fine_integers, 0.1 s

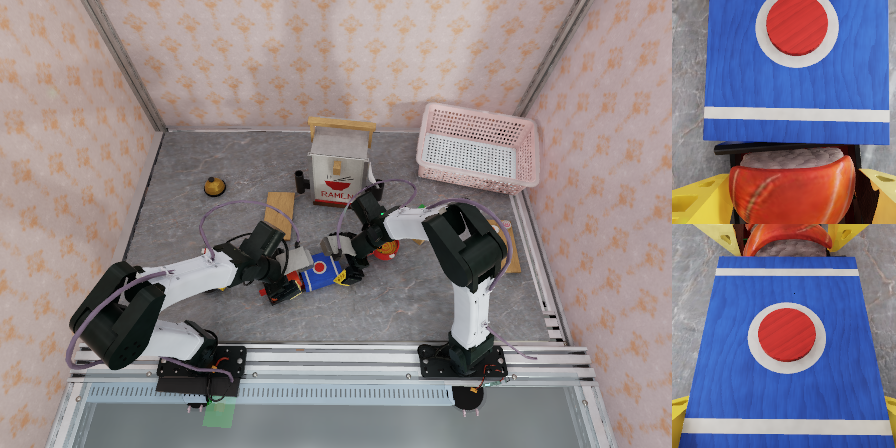R 240 1 27, -26 72 -64, 94 33 0, 78. L 202 107 37, 19 -45 -87, -93 -38 -1, 60. Camera -165 -1 939, 50 -1 -86, 0 -100 1
23977,105,2684,-13597,-19190,-6306,7804,20227,10740,3710,23243,-15653,6059,5998

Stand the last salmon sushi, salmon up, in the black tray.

23976,107,2684,-13598,-19189,-6305,6890,20046,10715,3104,23286,-15640,5813,5602
